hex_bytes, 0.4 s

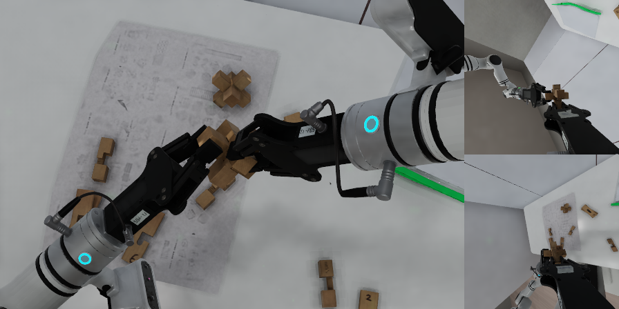R 16 575 174, -65 75 10, 70 65 -29, 19. L -27 587 189, 74 -40 54, -24 60 76, 19. Camera 949, 0 96 29, 100 0 0

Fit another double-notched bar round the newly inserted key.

7B38148547F885E7FAFFF7EF7E28098147F07FCFFF
